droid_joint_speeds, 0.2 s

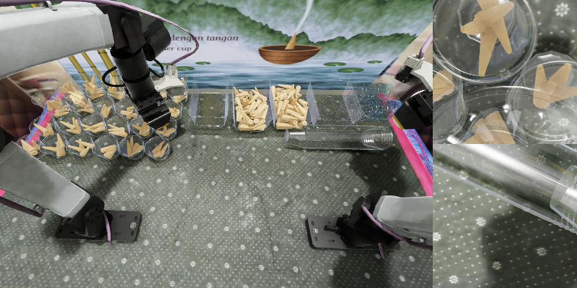R joints -31 73 70 -79 -12 -56, 211 -395 193, 23 11 -97, 44 -90 0, 19. L joints -25 93 77 -74 -2 26, 260 193 140, 1 3 -100, -78 -62 -3, 75. Camera -81 4 552, 52 3 -85, 3 -100 -2

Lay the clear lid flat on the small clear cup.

[0.00, 0.00, 0.00, 0.00, 0.00, 0.00, 0.79, 0.31, 0.00, 0.02, -0.02, -0.02, 0.26, 0.24]
